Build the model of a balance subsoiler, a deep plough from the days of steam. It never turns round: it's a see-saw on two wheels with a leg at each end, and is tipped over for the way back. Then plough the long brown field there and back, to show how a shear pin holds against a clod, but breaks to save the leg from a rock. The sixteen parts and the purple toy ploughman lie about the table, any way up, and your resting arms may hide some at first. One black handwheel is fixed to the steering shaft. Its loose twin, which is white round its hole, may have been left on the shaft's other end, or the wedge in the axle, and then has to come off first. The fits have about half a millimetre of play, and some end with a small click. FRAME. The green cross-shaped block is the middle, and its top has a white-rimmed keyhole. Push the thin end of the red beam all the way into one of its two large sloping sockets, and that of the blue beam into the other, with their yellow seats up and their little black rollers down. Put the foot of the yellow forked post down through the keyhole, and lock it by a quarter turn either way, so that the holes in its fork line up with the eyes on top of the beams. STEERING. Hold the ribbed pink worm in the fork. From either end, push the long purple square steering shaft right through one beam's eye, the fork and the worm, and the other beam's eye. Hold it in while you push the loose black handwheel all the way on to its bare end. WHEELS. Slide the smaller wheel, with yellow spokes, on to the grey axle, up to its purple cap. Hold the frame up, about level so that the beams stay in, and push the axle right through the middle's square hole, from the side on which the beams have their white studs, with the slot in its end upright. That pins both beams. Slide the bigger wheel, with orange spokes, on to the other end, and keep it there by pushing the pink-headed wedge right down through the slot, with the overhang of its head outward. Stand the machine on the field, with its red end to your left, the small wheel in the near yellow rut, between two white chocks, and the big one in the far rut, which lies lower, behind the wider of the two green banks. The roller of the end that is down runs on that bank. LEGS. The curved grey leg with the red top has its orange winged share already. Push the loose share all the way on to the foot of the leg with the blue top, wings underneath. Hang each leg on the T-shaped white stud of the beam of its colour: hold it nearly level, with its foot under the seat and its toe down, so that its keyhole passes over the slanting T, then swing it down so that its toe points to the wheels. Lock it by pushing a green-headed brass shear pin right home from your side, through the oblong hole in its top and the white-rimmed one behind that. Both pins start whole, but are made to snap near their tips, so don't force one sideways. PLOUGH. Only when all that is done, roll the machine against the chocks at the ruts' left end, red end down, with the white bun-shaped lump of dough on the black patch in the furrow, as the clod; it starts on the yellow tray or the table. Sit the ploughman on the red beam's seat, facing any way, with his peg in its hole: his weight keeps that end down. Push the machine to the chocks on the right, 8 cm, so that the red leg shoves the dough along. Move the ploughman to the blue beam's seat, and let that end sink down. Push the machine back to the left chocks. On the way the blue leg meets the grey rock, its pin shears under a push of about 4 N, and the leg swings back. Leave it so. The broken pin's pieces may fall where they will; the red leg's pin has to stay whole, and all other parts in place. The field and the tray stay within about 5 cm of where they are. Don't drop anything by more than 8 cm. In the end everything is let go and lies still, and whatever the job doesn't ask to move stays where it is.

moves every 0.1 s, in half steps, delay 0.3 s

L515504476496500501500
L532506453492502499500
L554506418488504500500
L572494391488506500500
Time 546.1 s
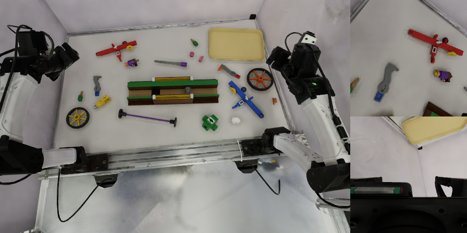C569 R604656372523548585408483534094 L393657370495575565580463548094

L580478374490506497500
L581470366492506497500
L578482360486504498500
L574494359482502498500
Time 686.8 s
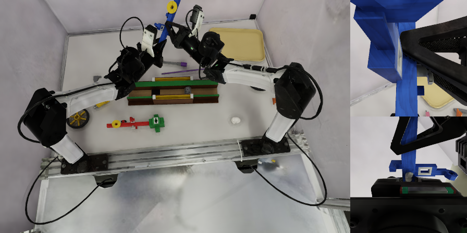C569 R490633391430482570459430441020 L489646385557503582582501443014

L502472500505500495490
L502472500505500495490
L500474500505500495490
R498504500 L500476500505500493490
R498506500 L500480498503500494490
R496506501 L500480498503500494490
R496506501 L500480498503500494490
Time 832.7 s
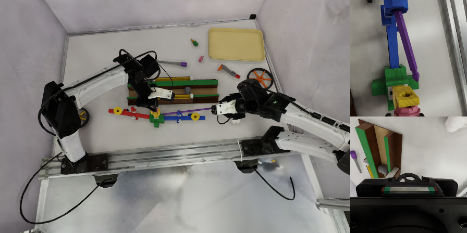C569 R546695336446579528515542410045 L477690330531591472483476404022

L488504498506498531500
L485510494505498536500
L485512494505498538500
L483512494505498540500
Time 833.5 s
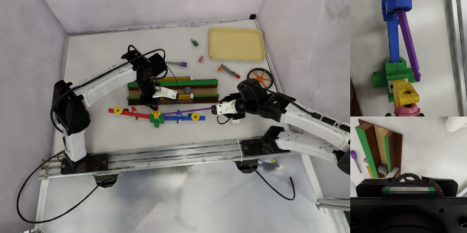C569 R546695336446579528515542410045 L478689331518595473486475404022

L475528495507498537500
L475534495506498531500
L475540495504498528500
L475546495503500524500
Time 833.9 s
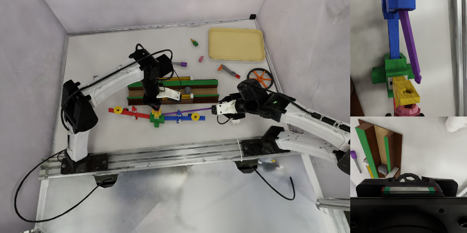C569 R546695336446579528515542410045 L478689331508596474490475404022

L477548495503500524500
L477550495503500522500
L479550495503500522500
L500500500500500500500
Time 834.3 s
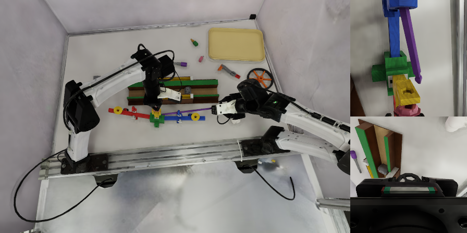C569 R546695336446579528515542410045 L478689330506597475491475404022

L500500500
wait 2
L502494498502502488500
L500484498503502475500
L497482496501502466500
L497480496501504460500
L502482498500504458500
L504488499501504460500
L504490501504502469500
L506490503505502479500
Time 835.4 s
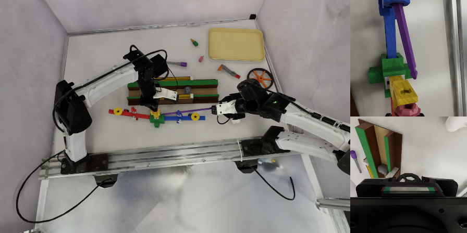C569 R546695336446579528515542410045 L477689329517594472488473404022

L506486503508502487500
L502486502507502491500
L500486502507502493500
L500486502507500493500
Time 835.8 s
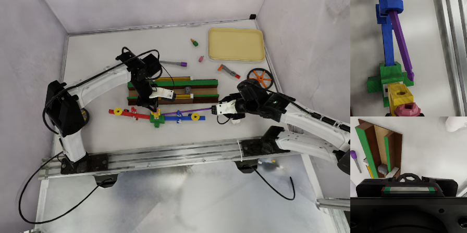C569 R546695336446579528515542410045 L477689329528591469485473405022

L500486502507500493500
L500488502505500495500
L500492502
hold
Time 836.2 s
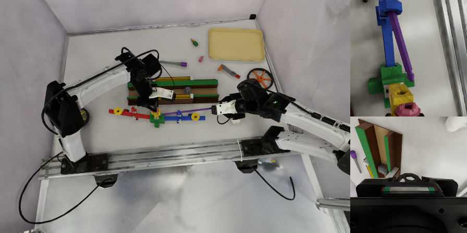C569 R546695336446579528515542410045 L477689329529591470483474405022

L496508501
L496508501
L496508501
L496508501
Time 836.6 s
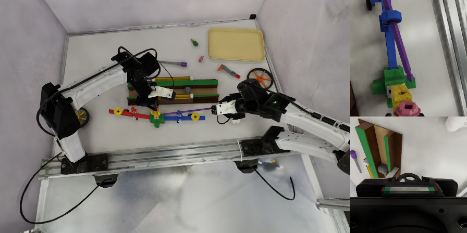C569 R546695336446579528515542410045 L478686329532591473482477404022

L496508501
L496508501
L496508501
L496508501
L496508501
L498506502
L498502500
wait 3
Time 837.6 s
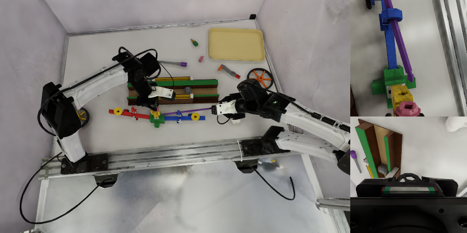C569 R546695336446579528515542410045 L478687330532591472483477404022

hold
hold
L494500501
L488500500
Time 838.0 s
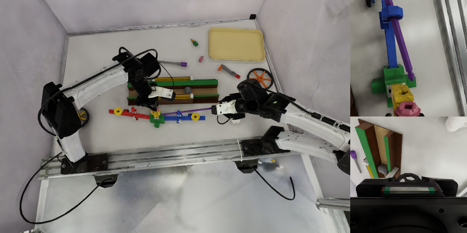C569 R546695336446579528515542410045 L477687330531591472483477404022

L484500500
L482500498
L485500496
L491496493
L491496493
L491496495
L491496495
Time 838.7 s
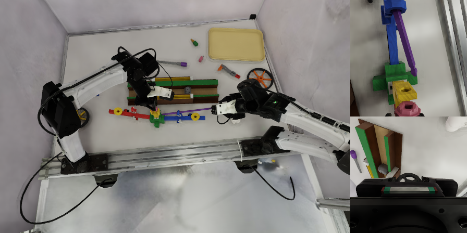C569 R546695336446579528515542410045 L476688330531591472483476404022

L491494495
L494492497
L494492497
L498494498
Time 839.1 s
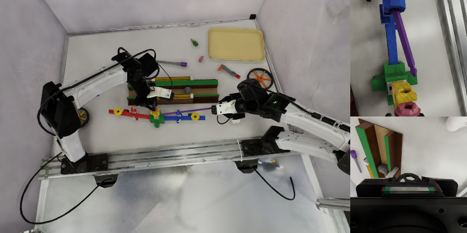C569 R546695336446579528515542410045 L476689330531591472483477404022

L499496496
hold
hold
hold
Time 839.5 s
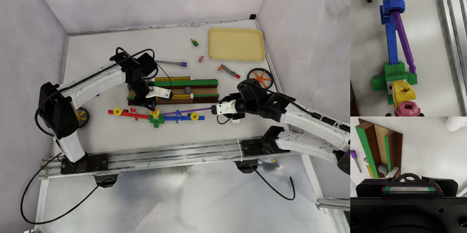C569 R546695336446579528515542410045 L475688330531591473483477404022

hold
L497504496
L494510497500500502500
L494518497501500504500
L496524499499500504500
L498528500497500506500
L498530500497500506500
L500528502
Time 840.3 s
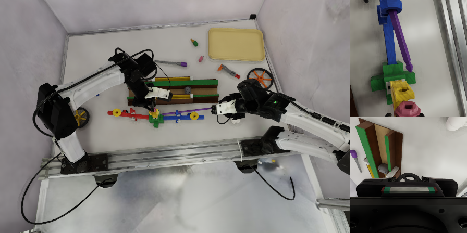C569 R546695336445579528515542410045 L474688329532591473483477404022

L500530502
L500530502
L500522502498500502500
L502514502500500500500
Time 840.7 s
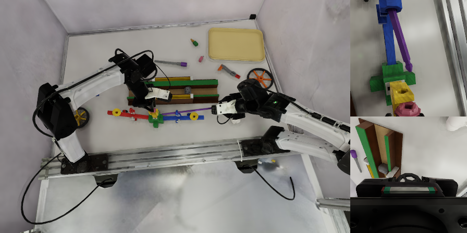C569 R546695336445579528515542410045 L474688329531591472483477404022

L503510504
L503510504
L503508504
L503510504
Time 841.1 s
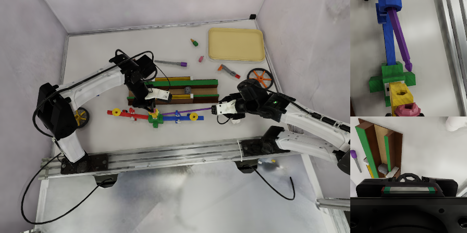C569 R546695336446579528515542410045 L474689329531591472483476404022

L503510504
L503510504
L503508504
L503506504
L503506504
L503504504
L503504504
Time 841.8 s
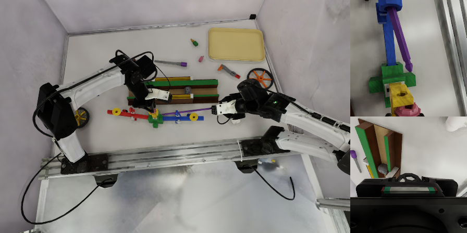C569 R546695336446579528515542410045 L474690329531591472483476404022

L503504504
L502504502
L500504502
L500504502
L500504502
L500504502
hold
L500504502
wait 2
L504498499501500510500
L508496499502498518500
L506494499503498526500
L501494494502498530500
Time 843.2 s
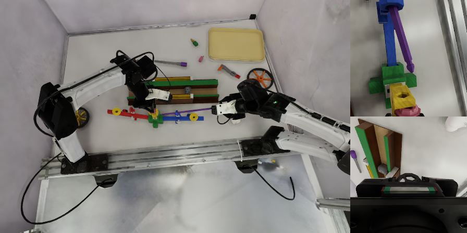C569 R546695336446579528515542410045 L474691329531591472483476404022

L496492488502498530500
L496490486500498528500
L494492485500498530500
L490494485500496532500
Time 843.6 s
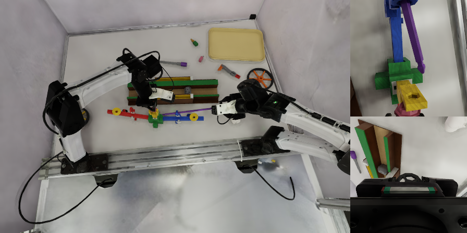C569 R546695336446580528515541410045 L475692331520595475486477404022

L488496483500496532500
L486500484500496532500
L486504484498496529500
L486508484498496527500
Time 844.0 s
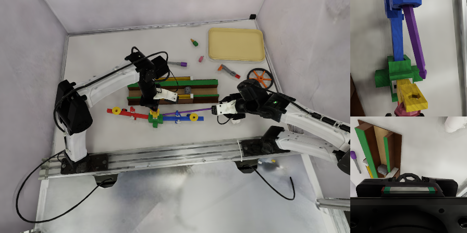C569 R547695336446580528515541410045 L476691331511596476487477404022

L486514484497496523500
L488520483496496519500
L490526483496498515500
L494528483496498513500
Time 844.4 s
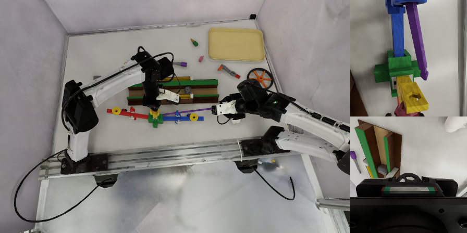C569 R547695336446580528515541410045 L476691331503597477490477403022

L494530485495498511500
L494532487495500511500
L494528487495500507500
L500500500500500500500
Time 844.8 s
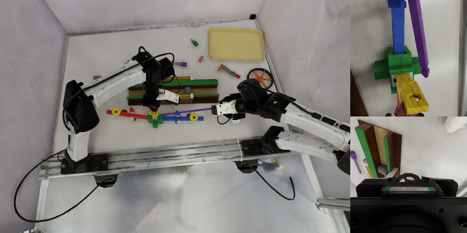C569 R546695336446580528515542410045 L475692331500597477491477403022

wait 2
L504500497
L501502492498500502500
L500502484494500503500
L497504480493500505500
L495504476489498508500
L492506471487498510500
L492506471487498510500
L495508476489498508500
L499512480491498505500
L501514480493498505500
L501516480493498505500
L501518480491498505500
L501522480491500505500
L501524480491500505500
L498524484493500505500
L496522488492500503500
L496522486492500503500
L496522486492500503500
L496522486492500503500
L496522486492500503500
L496522484492500503500
L498522484492500503500
L500500500500500500500
hold
L500498500
hold
L500488498498502488500
L496478501499502478500
L496474499498502468500
L497468496497502462500
L501464494496502458500
L505460491496504456500
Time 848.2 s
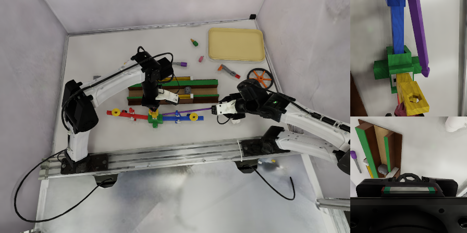C569 R546695336446579528515542410045 L474692331503597476491476403022

L507462489496502456500
L510466485494502458500
R506504497 L516466486495502464500
R508506497 L518468487496504472500
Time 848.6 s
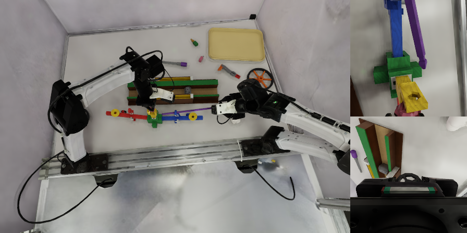C569 R546695337445579528515542411045 L473691331516595474488476404022

R508506497 L519468489497504478500
R508506497 L517468488497504480500
R508506497 L517468488497502480500
R508504497 L517468488497502480500
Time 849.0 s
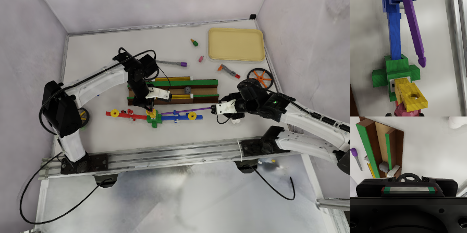C569 R545695337444578528515543411045 L472691331523593473486475404022

R506504497 L517468488498502482500
R504504499 L515468490498502484500
R504504499 L513472492498502486500
R504504499 L513476492498500488500
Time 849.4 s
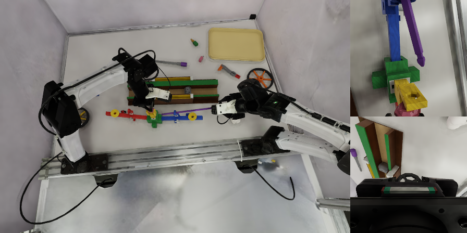C569 R546695336444578528515542411045 L472691330525593472485475404022

R502504500 L513482492499500490500
R502504500 L513488492497500492500
L509496495
L506502499
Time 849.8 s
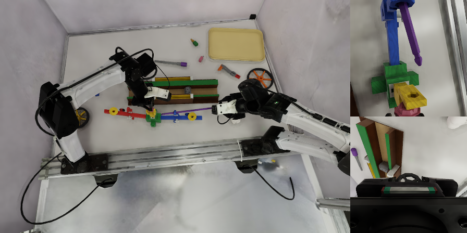C569 R546694336444578528515542411045 L473688330528592472484476404022

R499500504 L502506502
R499498504 L501506504
R499498504 L501506504
R499498504 L501506504
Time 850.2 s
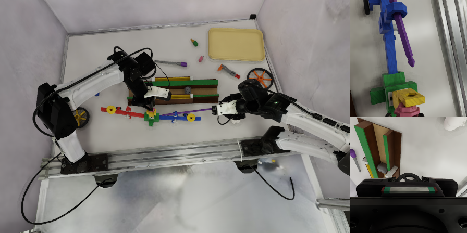C569 R546695336445579527515541410045 L474686329531590471483475405022

R499498504 L501506504
R499498504 L501506504
R499498504 L501506504
R499498504 L501506504
R499498504 L501506504
R499498504 L501506504
R498498502 L501504504
L501504504
L500504502
L500504502
hold
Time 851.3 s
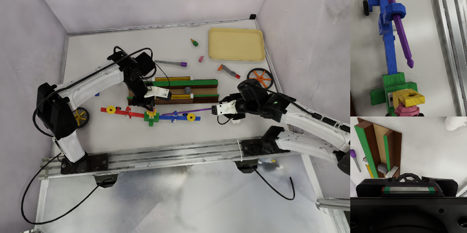C569 R546695336445579527515542410045 L474686329532590471483475405022

hold
R495496495 L494506501
R495496493 L490510499501500506500
R495498495 L488510500501500508500
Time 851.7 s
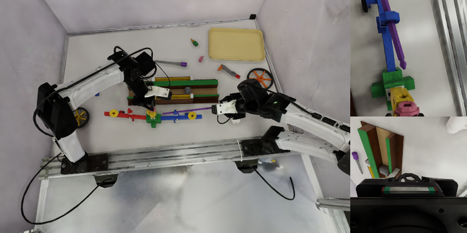C569 R547695337447579529514543411045 L475686329533590471483476405022

R495498495 L490510499501500508500
R495500495 L490510499501500506500
R495498495 L490510499501500506500
R497498494 L490508499501500506500
R497498496 L492508499
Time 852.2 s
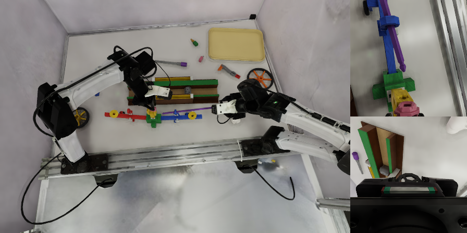C569 R547695337447579529514543411045 L475686330534590471483476404022

L492508497
L494506497
L496504497
hold
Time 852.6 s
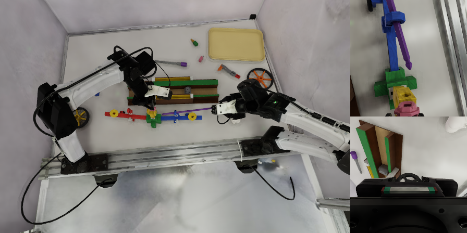C569 R547695336446580528515542410045 L474686330532591472483477404022

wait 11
R501502496488498498490 L501502496506498501500
R505506493477496495490 L501502494510498501500
R501504494467496496490 L499502494516496498500
R497500494465496497490 L495502495520496497500
R497498492465498497490 L494502497520496497500
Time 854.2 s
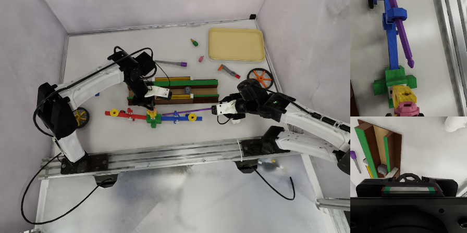C569 R547695336446580526515540410045 L474687330532591472483477404022

R497500492465498495490 L494500497522496497500
R499498494465500495490 L494500499520496497500
R501498494465500497490 L494500499522496497500
R501498492465500497490 L494500501522494495500
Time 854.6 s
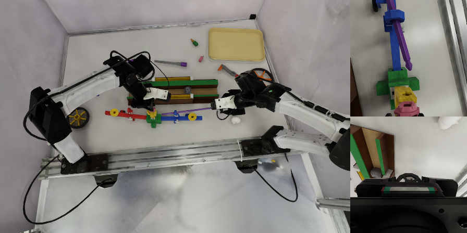C569 R546696336448584512516523404045 L474687329536591479484484403022

R501496492465500497490 L492500501522494495500
R501494494465500497490 L492498501522494495500
R501494494465502497490 L492498503522494495500
R501494494463502497490 L490498503516496496500
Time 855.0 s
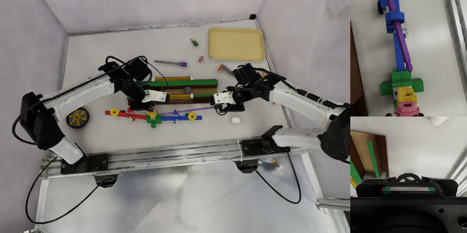C569 R546696336449586497517507402045 L474687329539591488485493401022

R501494492463502497490 L491496505510498497500
R501494492463502497490 L493496505
R500494488461500497490 L497490508506498497500
R502492484459500497490 L503486508506500497500
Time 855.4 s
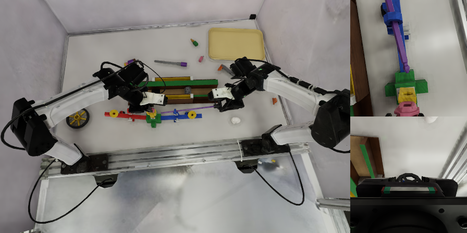C569 R545696337451586482515489402045 L472688328542591494486500401022

R502492482457500498490 L503486506506500497500
R503490479457500498490 L503486506506500497500
R503490477457500498490 L503486506505500495500
R501492480459498495490 L503486508505500495500
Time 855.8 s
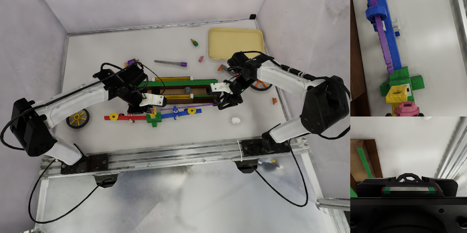C569 R545697339452583472514476404045 L472688328541591494486500401022

R500496482460498491490 L503486506505500495500
R499496480460498491490 L503486506505500495500
R503494479460500491490 L503486506505500495500
R509492475469500492490 L503488506506500497500
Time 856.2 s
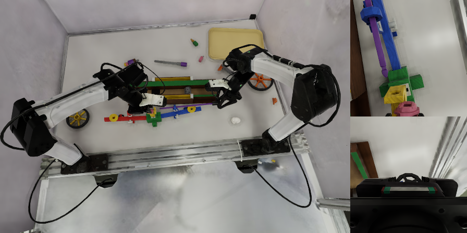C569 R544697339453578459513461409045 L472688328541591494486500401022

R513492476477500493490 L503492506
R515492476483500494490 L503496506
R513492478487500494490 L504498503
R511492478487500494490 L504498503
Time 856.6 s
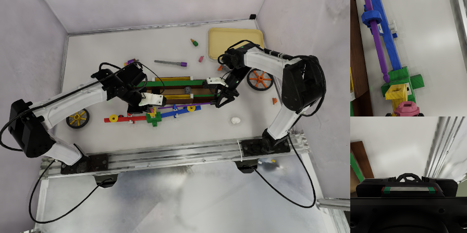C569 R542697339454573450513450415045 L472687328542591496487502401022

R511494478487500494490 L504498503
R510494481489500495490 L504498501
R508496487491500495490
R505498491496500497490
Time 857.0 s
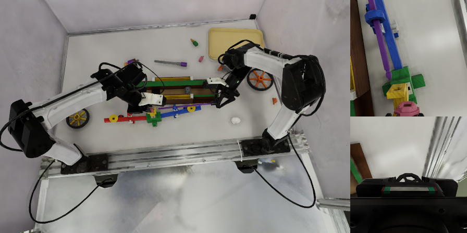C569 R543697338455573448513448416045 L472687329542591496487502401022

R503500496
hold
hold
hold
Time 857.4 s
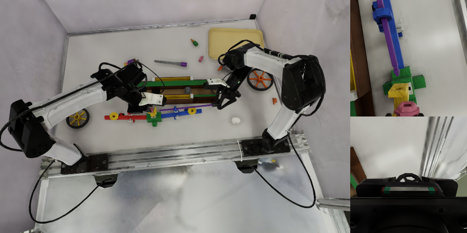C569 R544696336456571445511444418045 L472686329542591497487503401022

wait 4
R503506494500506500490 L501500506498502500500
R506508485502512500490 L504500512496506501500
R505506489500510500490 L502504512496506501500
R501500496502506500490 L495516509496506501500
R499498506 L490528497492504503500
R499498506 L491530493492504503500
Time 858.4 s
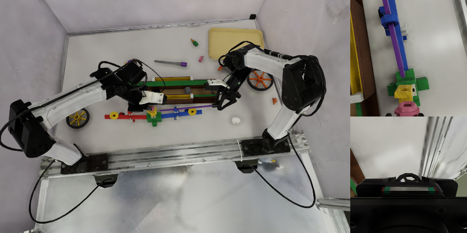C569 R544697335454570445510443418045 L474684331544590498485505401022

R499498506 L493530491490502503500
R499498506 L493530491490502503500
R499498506 L492530489488500504500
R499498506 L492530489488500504500
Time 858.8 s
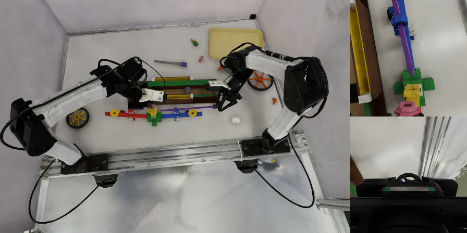C569 R545697334454570446510443418045 L474684332544590499484507402022

R499498506 L493530491488500504500
R499498506 L493530491488500504500
R499498506 L493526491490500503500
R499500506 L495518491492500501500
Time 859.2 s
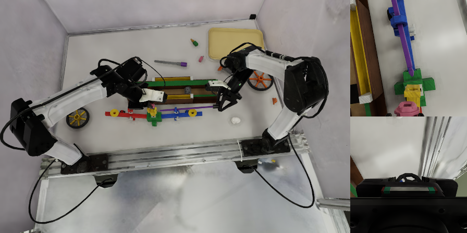C569 R545697334454570446509443418045 L474684332544590499483507402022

R499500506 L499504494
R499500504
hold
hold
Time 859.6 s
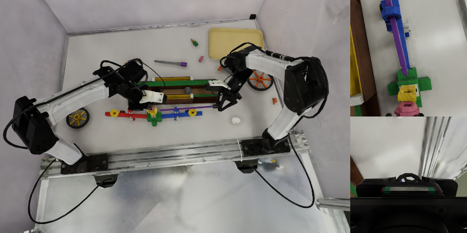C569 R545697335454570446509443418045 L473688331543590495483503401022

hold
hold
hold
L491506495499500504500
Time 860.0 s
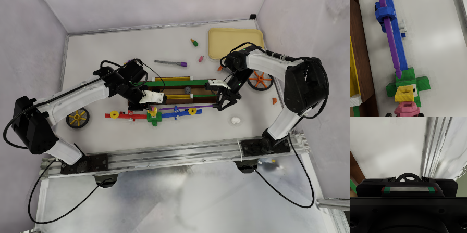C569 R544697335453571447508444418045 L473688331543590495483502401022

L487512492497500504500
L482518488495500507500
L482518488495500507500
L488504500499500504500
L496492513504500501500
L496492513
L495492511
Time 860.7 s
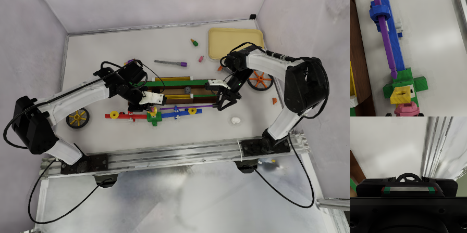C569 R544697335453571447508444417045 L473689330544590493483501401022

L497494510
L497494510
L497494510
L497494510
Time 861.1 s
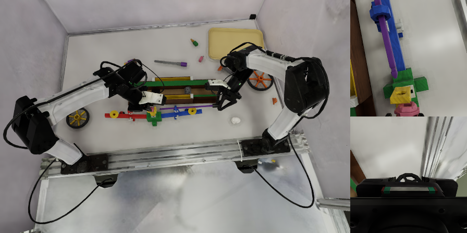C569 R544697335453571447508444417045 L472689331544590493482501402022

L497494510
L497494508
L495498505
L496502501
L496502499
L496502499
L496502499
